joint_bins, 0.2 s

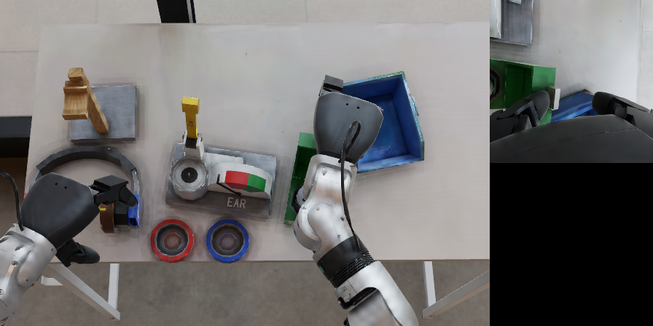R joints -45 -13 33 30 -50 49 -7, 433 -123 104, 40 16 -90, 91 -7 40, 43, tips -26 61 129, -28 114 127, -56 47 56. L joints -17 70 -31 -4 5 -13 1, 274 165 139, -5 -46 -88, 79 -56 25, 69, tips 15 38 126, 15 118 132, 44 34 51. Camera 39 1 1029, 34 -1 -94, -3 -100 0

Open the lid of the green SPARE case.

128 129 128 129 127 128 127 107 128 128 128 128 128 128 128 128 128 139 141 141 143 100 108 124 200 128 128 128 128 128 128 128 128 128
